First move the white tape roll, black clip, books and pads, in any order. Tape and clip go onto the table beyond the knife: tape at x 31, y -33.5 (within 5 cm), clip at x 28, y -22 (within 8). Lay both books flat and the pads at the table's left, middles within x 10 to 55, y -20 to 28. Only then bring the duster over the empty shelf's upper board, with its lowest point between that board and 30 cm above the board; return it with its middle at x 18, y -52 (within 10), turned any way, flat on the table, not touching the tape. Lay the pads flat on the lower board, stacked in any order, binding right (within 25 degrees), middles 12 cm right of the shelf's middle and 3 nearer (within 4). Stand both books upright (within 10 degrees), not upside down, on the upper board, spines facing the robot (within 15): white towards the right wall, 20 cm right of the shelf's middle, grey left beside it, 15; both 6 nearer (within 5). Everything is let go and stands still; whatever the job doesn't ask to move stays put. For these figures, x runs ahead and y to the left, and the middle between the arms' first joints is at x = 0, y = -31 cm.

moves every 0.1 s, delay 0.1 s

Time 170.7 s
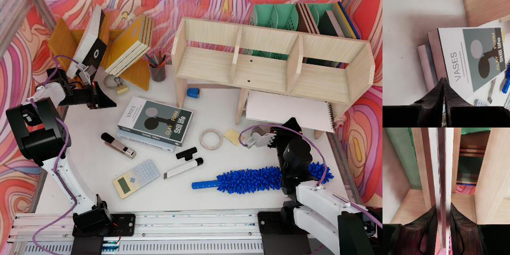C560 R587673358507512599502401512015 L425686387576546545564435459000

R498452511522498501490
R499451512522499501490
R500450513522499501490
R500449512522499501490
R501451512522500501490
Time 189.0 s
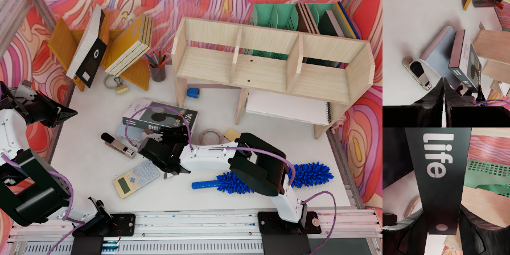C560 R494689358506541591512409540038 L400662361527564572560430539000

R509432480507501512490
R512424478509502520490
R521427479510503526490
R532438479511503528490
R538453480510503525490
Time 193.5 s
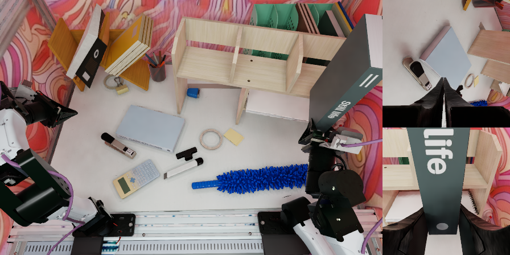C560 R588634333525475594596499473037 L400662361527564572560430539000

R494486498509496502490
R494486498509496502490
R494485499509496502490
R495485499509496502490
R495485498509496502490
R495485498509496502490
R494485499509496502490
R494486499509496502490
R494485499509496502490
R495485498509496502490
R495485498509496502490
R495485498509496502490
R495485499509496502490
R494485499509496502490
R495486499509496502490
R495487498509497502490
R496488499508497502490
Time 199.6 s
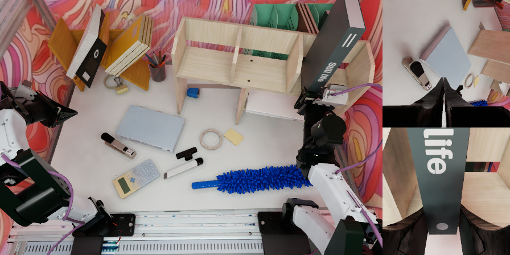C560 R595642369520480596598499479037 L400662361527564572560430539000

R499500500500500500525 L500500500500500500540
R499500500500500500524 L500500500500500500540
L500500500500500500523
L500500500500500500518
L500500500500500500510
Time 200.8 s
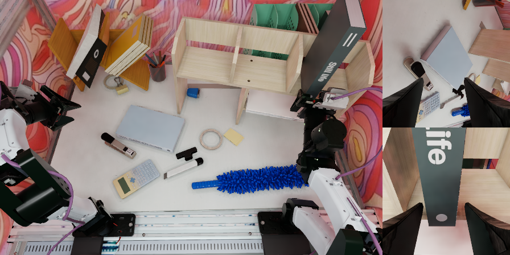C560 R594642364521480596598500479061 L401662361528564572562431537060

R486524468488502499500 L521512510503518499500
R477534476485499499500 L520512509502517499500
R476538485483498498500 L516508508502514499500
R474540491483497498500 L516506508503514500500
R473537493483496498500 L516503508503513500500
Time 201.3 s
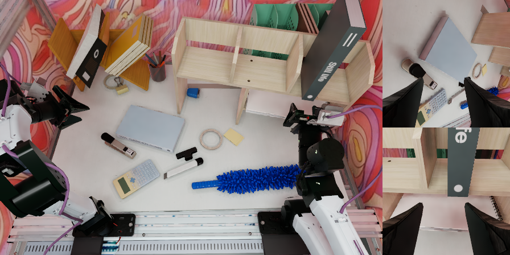C560 R585644353516483597599500484061 L406667364539563567568431526060

R467532494485494498500 L516503508503514499500
R465528494486492498500 L516503508503514499500
R465524496487493498500 L515502509503514499500
R464522497487492498500 L516501509503513499500
R462519499487492499500 L516501509503513499500
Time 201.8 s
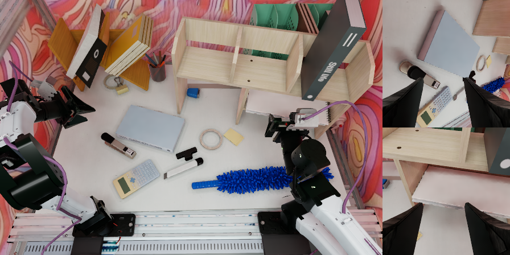C560 R569653351501498600600497499061 L410670365546562563571431516060

R461512500489492500500 L516501509503513499500
R460504501491493501500 L516502508503514499500
R458500503492493501500 L516502508503514499500
R458500503492494501500 L517502508503514498500
R458501504492494501500 L517501508503513498500
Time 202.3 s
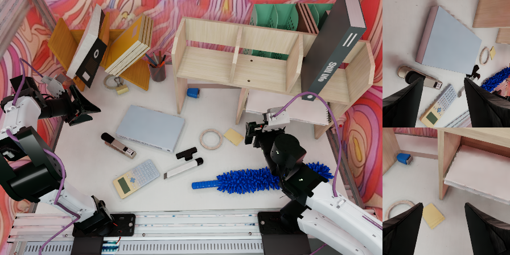C560 R551662350485514598599496515061 L414673367553562558573432506060

R472498503495497502500 L514499507502510498500
R472498503495497502500 L514499506502510498500
R469498503495497502500 L514500507502511498500
R458501503493495501500 L515502507502512498500
R467500502495496500500 L514501506502511498500
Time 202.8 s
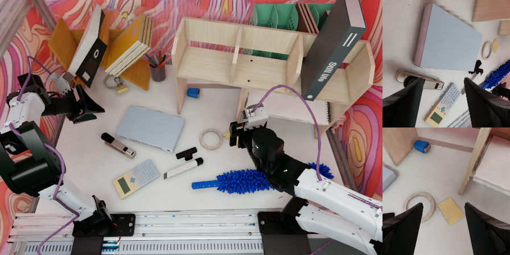C560 R538667351477524594597496525061 L417674369558562553574432498060

R469502502495497500500 L515501505502511497500
R468503502495497500500 L515500506502511497500
R459505502493496500500 L516501507502512497500
R468503502495497500500 L514500506502510497500
R468504500495497500500 L515501505502510497500
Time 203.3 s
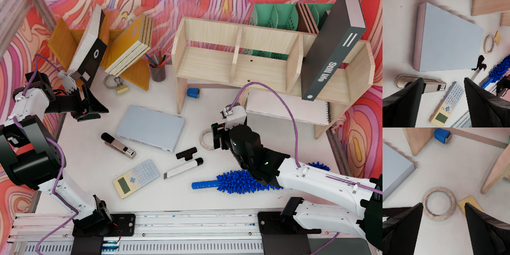C560 R523673351469534589594497534061 L420677371563562547573433490060

R466506499495497500500 L515500505502511498500
R457509498493495500500 L516501507502512498500
R467506499495496500500 L515500506502510497500
R468507498494496500500 L515502506502510497500
R466508497494496499500 L515503506502511497500
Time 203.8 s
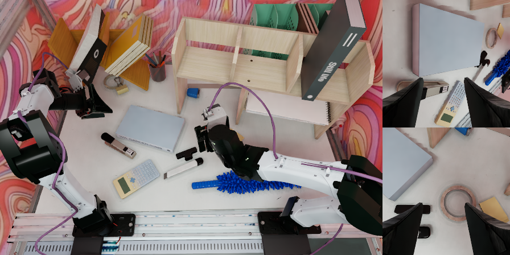C560 R512678350466541585592498539061 L423679372566562543573434482060

R456512495493494499500 L516505509503512498500
R451515493492493498500 L516509510503512498500
R452515491493493499500 L515511510503510498500
R453511492493494499500 L513512511503509498500
R454510494495494500500 L511513509502507497500
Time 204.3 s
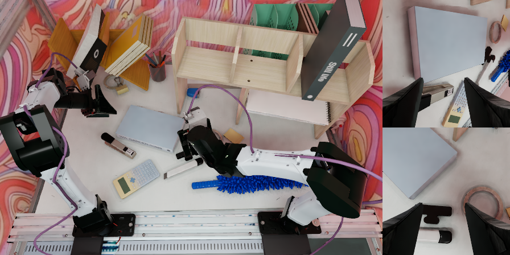C560 R497684348461548578589498546061 L425683374569562537572435475060

R459510496496495500500 L510512509502505497500
R464510498497496500500 L508511507502504497500
R472507498498497501500 L508508506502503497500
R479506501 L509509504501503496500
R484505502500499502500 L510511501499503496500
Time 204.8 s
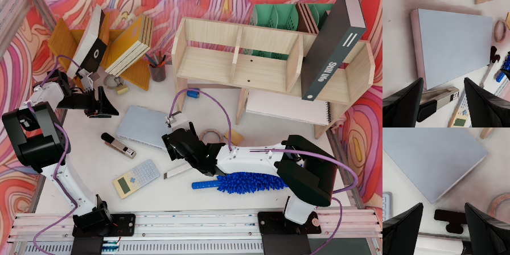C560 R486691346457553574586499551061 L426686376570562536571436472060

R486505504 L511513499498503495500
R487504505 L511513498498503495500
R487502505501499502500 L511512497498503495500
R488501505 L511511497498503495500
R489502505 L511511497498503495500
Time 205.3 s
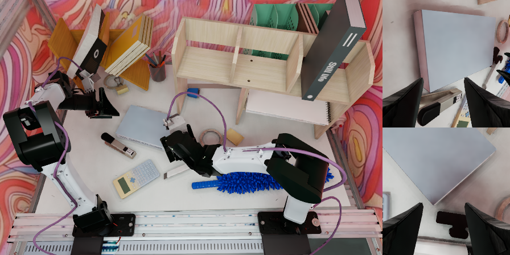C560 R484696347457554573586499551061 L426689376570562536571436472060

R489502506 L511511497498503495500
R490500506 L511510497498503495500
R491498505 L511508497498503496500
R492496504 L511507497498503496500
R492494504 L511506497498503496500
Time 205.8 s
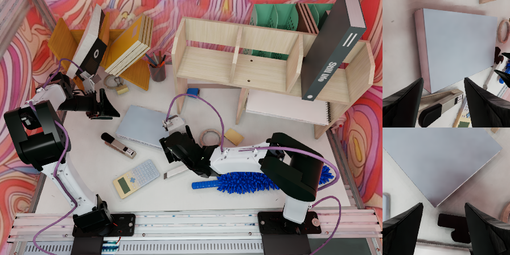C560 R483698347457553573586500552061 L426690376570562536571435472060

R493495504 L511506497498503496500
R494495504 L510506497498503496500
R493495504 L510506497498503496500
R494495504 L510506497498503496500
R494495504 L510506497498503496500
R493495504 L510506497498503496500
R493496504 L510505497498502496500
R493495504 L507503497499501497500
R493495504 L504500498
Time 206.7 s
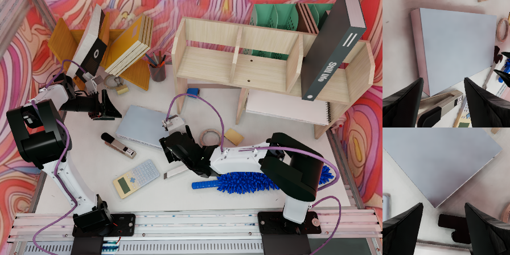C560 R483697347456553573586500552061 L428692376572560534569433472060

R493496504
R493495504 L501498501
R493495504
R493495504
R494496504
R493495504
R494495504
R494495503
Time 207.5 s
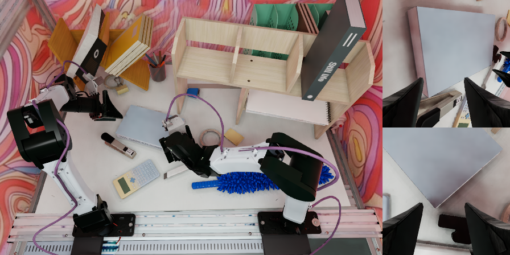C560 R483698347456553573586500552061 L428692376573560534568433471060

R494495504
R494495503
R494495504
R494495503
R494495504
R486498506502500503532 L499508503502499500500
R479501509504499505532 L497516506504499501500
R479509509503498504523 L498524505504498501500
R484514508503498503500 L498527504503498501500
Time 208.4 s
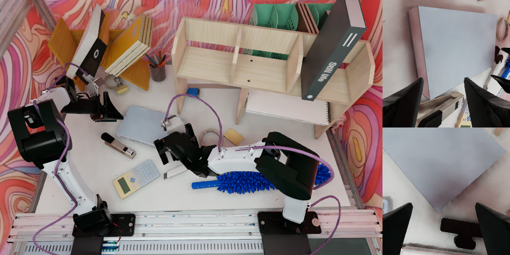C560 R481699348456552573586501552092 L429694376573559535568433471060

R486515506502498503500 L501528500500498499500
R487515505502498503500 L504526498498498498500
R485509504502498503500 L509519495497499496500
R484504503501497502500 L513511492495500495500
R482496504502497503500 L516504493496501494500
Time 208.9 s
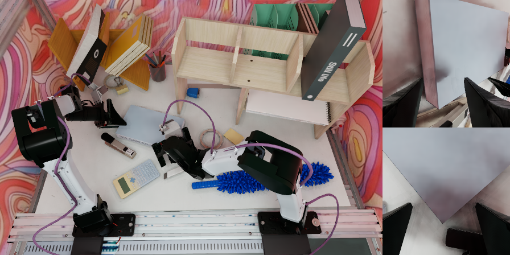C560 R478707349454552572585502553093 L430702373573558535568432473060

R478489504502497504500 L516502493496501495500
R477489504502497505500 L518502490495501495500
R474488504502497506500 L521501487494502494500
R473481505504496507500 L520500485493502494500
R471474506506496509500 L520498483492503495500
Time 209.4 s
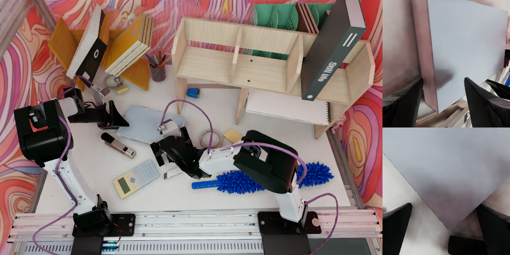C560 R476708350455551573585501552093 L432704374574557536567431472060

R472466506512496508500 L520493483492503494500
R474458507517497507500 L520490483491504494500
R476454507520499506500 L520487483492504493500
R476451505522500506500 L518484484492503493500
R477456503520503505500 L517481485493503493500
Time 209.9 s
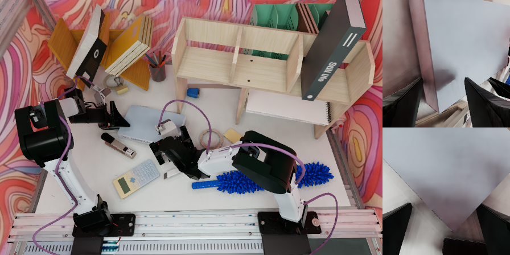C560 R477706352459547578586491550093 L433704373574557535566430473061

R479462503518505503500 L517478487494503493500
R479469503515508502500 L517475489495503493500
R479474505513509501500 L516472492497503494500
R480477505511510501500 L515471494498503494500
R480481503509510501500 L515469495498503494500
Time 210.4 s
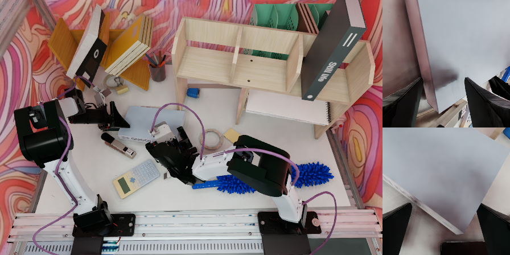C560 R477701354472535589590477537093 L433703371575557533566429475061

R481484501508511500500 L515469496498503493500
R483487501507512500500 L515468496497503493500
R486489501506512499500 L516468495497503493500
R488490501505513500500 L517468494496503493500
R489491501504513500500 L517468494497503493500
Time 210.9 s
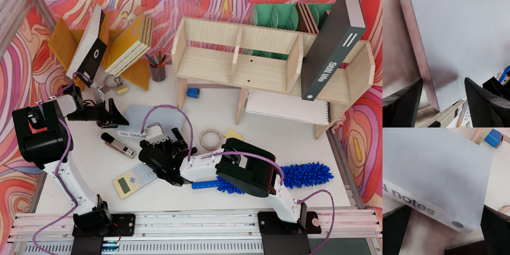C560 R476699357492527596592466517094 L433699372575557534566429474061

R489492501503513500500 L517468495497503493500
R488493501503512501500 L518469495496503493500
R487494501502511502500 L519470494496503493500
R488495500502507503500 L520472491495503492500
R488495501502507503500 L521473490494503492500
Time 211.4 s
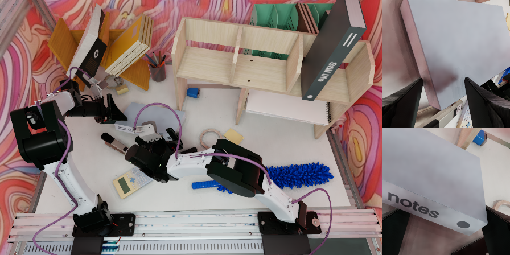C560 R475699359507524597592461503095 L432695375574557536567432471061

R487494502502508503500 L522472489493503492500
R486493502502507504500 L522472490493503492500
R487494500501504505500 L523475487493503491500
R490495498500501505500 L526477483491504489500
R490495498501500505500 L526478482491504489500
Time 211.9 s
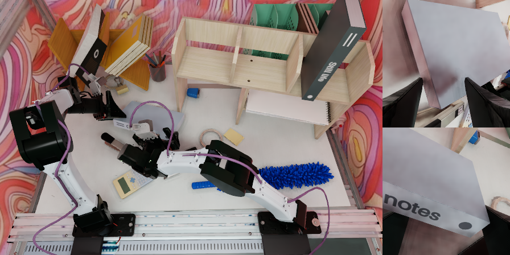C560 R475699360516522596591459494095 L431694378572558538569434469061

R489494498501500505500 L525478482491503489500
R488494498501499506500 L525478483491503490500
R488494499501499506500 L525478483491503490500
R488494499501499506500 L525479483491503489500
R488494499501499505500 L524479483491503489500
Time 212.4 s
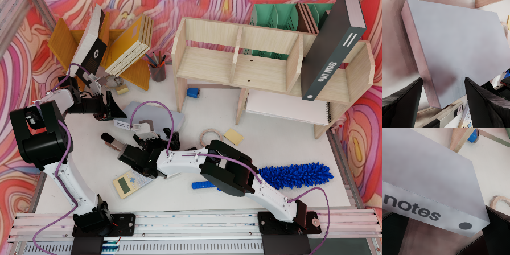C560 R475699360517523596591459494095 L431693377573558538568434469061

R490490500502497498500 L522474484492503492500
R492486502502495490500 L520470486493503494500
R493485503502493485500 L519470485493503494500
R493486503500492483500 L519472484493504495500
R494489502499491483500 L514477485494504496500
R493488502498490483500 L508481488494504497500
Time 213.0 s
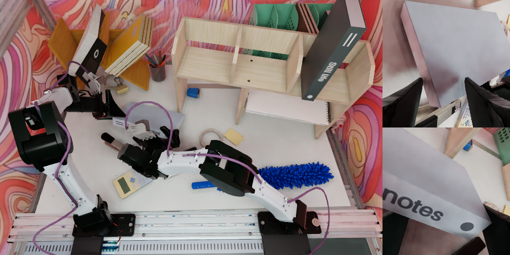C560 R475697361516519597584446496094 L431692376572559536569434471061

R495489502497491482500 L497484494497502499500
R496488502497491481500 L489486499498501500500
R496487502497492481500 L484483501498500501500
R498488501497493479500 L481478503498499501500
R499489501497494479500 L479469505498496501500
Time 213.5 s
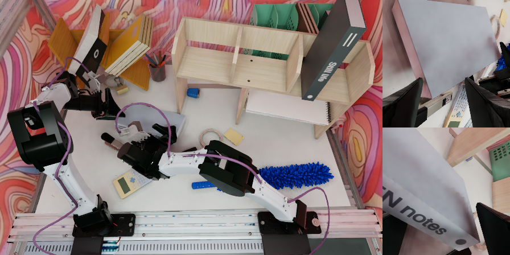C560 R473697361510520597570429508094 L431687374573560532568432473061

R498489502497494479500 L480462503497494501500
R498489502498496483500 L485468501497495501500
R496488502498496483500 L483465501498491501500
R495489502498496482500 L479462500499486502500
R494492502497495480500 L471462499501480503500
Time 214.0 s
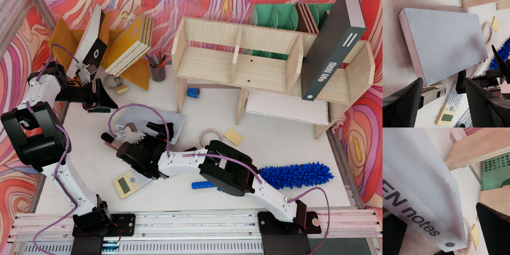C560 R472695362507522597555418515094 L427677376572560535569431478061

R494495502496495478500 L465462498503475504500
R494496502496494477500 L463469494502473505500
R495496502496494476500 L464481489499472504500
R495495502496494477500 L464490489496472503500
R495494502497494477500 L464492488496471502500
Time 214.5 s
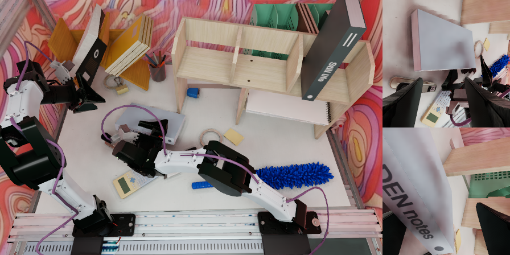C560 R469694363505525597536409522094 L418666373561559553572430496061

R494494502497494478500 L464492488496472502500
R494495502497494479500 L465490487497472502500
R495495501498496484500 L472492492498479504500
R496495501498497486500 L474494492498481504500
R496495500499497487500 L476495493498483504500
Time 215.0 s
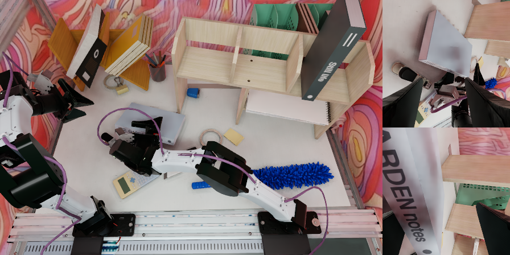C560 R467693364503528596515405527094 L409663367545561565567429520061

R495494500499497488500 L475497491498483503500
R497495500499498490500 L478496494499486504500
R497495500499498491500 L479496495499488504500
R497495500500499492500 L481496496499489505500
R496494500500499492500 L480497495499488504500
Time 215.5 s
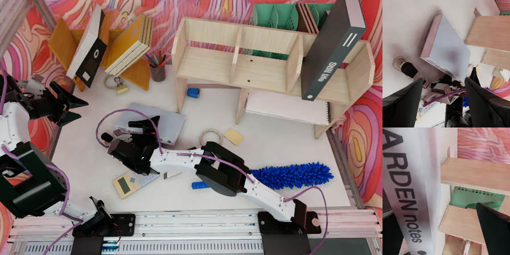C560 R466693364502530595507405529094 L406662364538562569563428530061

R496494500500499492500 L480497494499488505500
R497494499500498492500 L479496494499488505500
R498494499500498493500 L480497495499489505500
R499494499500499494500 L482498497499491505500
R499494499500500495500 L484499498500493505500
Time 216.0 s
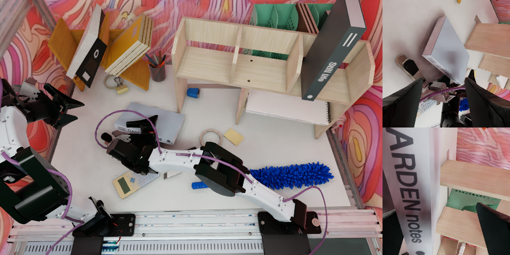C560 R464693365501530595502405530094 L403661362533563571559428536061

R499494499501500496500 L486500500500494506500
R500494499501500496500 L486500500500495506500
R500494498501500496500 L486499500500495506500
R500495498501500496500 L487498500500495506500
R500494498501501497500 L487498500500495506500
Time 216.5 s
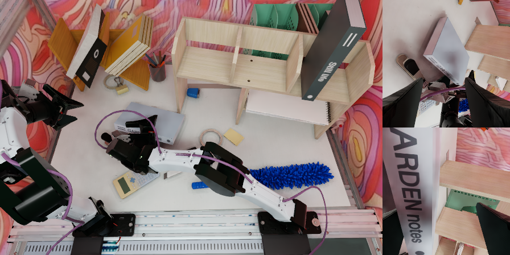C560 R464693365501531595501405531094 L403661362532563571559428537061

R500494498501501497500 L487498500500496506500
R500494498501501497500 L487498500501496506500
R500494498501501497500 L487498500501496506500
R501495499501501497500 L487498500501496506500
R501495498501501497500 L487498500500496506500
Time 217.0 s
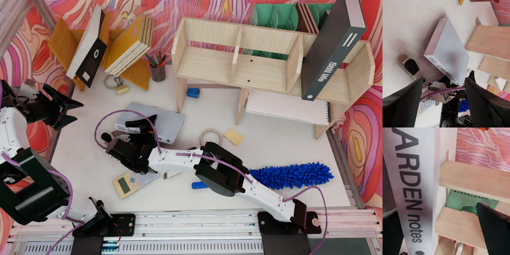C560 R464692365501531595500405531094 L403661362532563571558428538061

R501496498501501497500 L487498500500496506500
R501496498501501497500 L487498500500496506500
R501496498 L487498500500496506500
R501496498 L487498500500496506500
R501496498 L488498500501496505500
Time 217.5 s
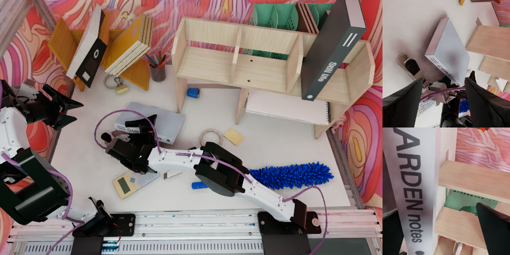C560 R464692365502531595500405531094 L403662362531564571559429539061

R501496498 L491497501501497504500
R501496498 L494496501502498503500
R501496498 L497497502
R501496498 L497498502
R501497498 L498498501
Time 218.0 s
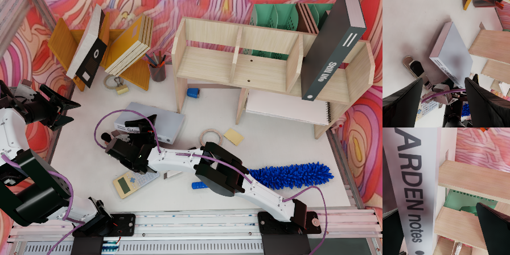C560 R464692365502531595499405531094 L400661361527564572560431540061

R502497499 L498499501
R502498499 L498499501
R503498500 L498499501
R503498500 L498499501
R502499499499501503460 L498499501
R502499498497502507460 L498499501
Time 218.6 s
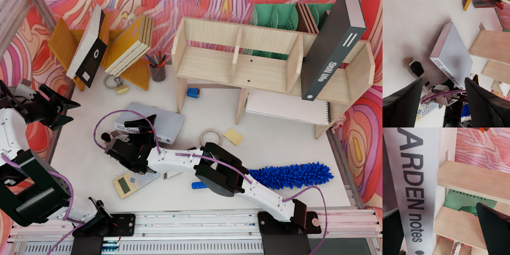C560 R464692365502531595498405531088 L400661361527564572560431540061

R503496498497503509460
R502492499497503511460
R501492500496503511460
R501491501496503510463
R500491501495502511466
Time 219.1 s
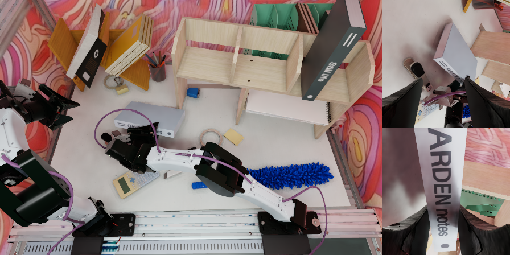C560 R464693364502535594504406535034 L400661362526564572561431539061

R501493502495503511466
R504493503495503510466
R505492503495503509490
R507477498497503506490
R510461495499503504490
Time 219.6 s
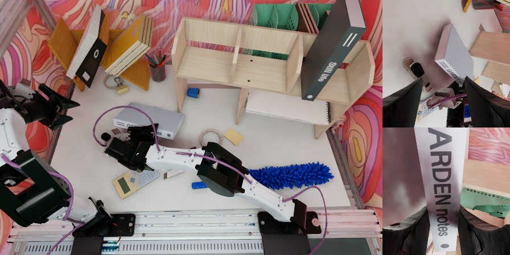C560 R464694362502540592512409540034 L400661362526564572561431539061

R513443493502503506490
R515427492505504511490
R527414492509505517490
R523424493510505517490
R533426492512506519490
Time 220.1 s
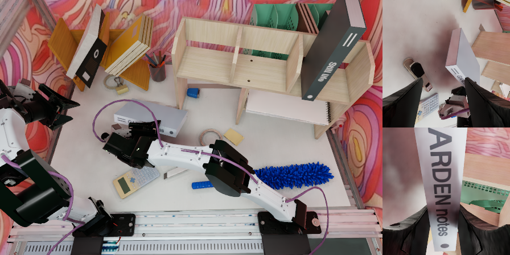C560 R469683360502541591513410540034 L400661362526564572561431539061

R537428492514507520490
R548431488515507518490
R537440491513506515490
R536432490515506519490
R538430487516505520490
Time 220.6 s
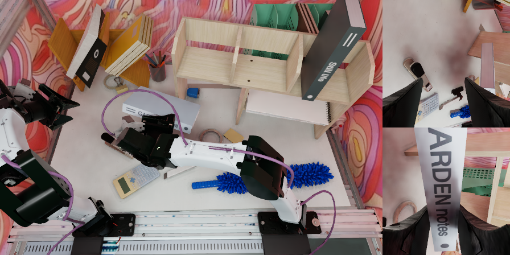C560 R481665356500534594525409533034 L400661362526564572561431539061

R549431481516505519490
R539441486514505516490
R539436486515505518490
R542439484515505519490
R552442479514504518490
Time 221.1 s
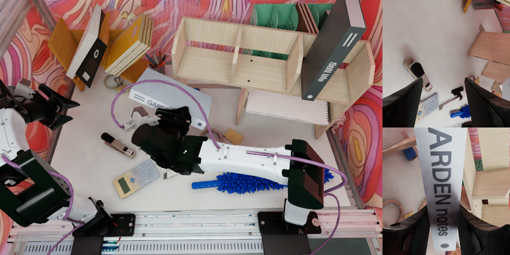C560 R494647351497522598539410521034 L400661362526564572561431539061

R558437477515504521490
R559433477515505524490
R561437478514505525490
R561443479513505525490
R561452480512504524490
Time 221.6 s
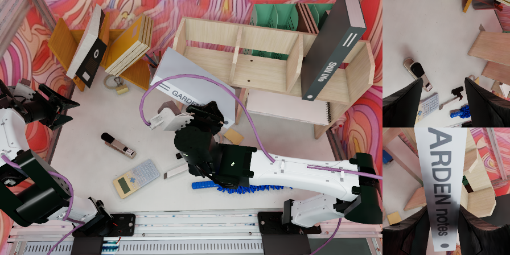C560 R515625341496505600559419506034 L400661362526564572561431539061

R561457481511503523490
R555464484509502521490
R550469487508501520490
R543475490507500517490
R539481491507499516490
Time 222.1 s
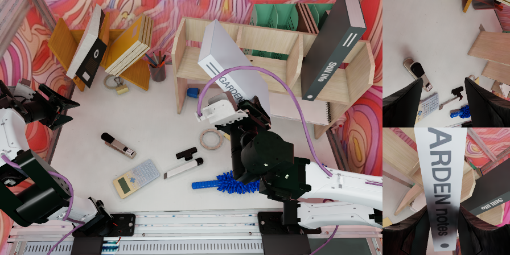C560 R538610334503494600577436494034 L400661362526564572560431539061

R538483492507498515490
R537484493507498514490
R539484493508498515490
R539485494510499515490
R534489496510499512490
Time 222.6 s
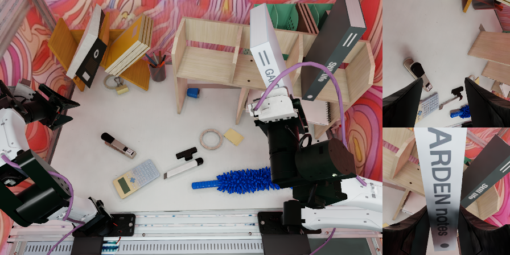C560 R553604331507490599586451489034 L400661362526564572560431539061

R534489497511499512490
R536488497512500513490
R534488497513500513490
R533488497516500513490
R534488497519501513490
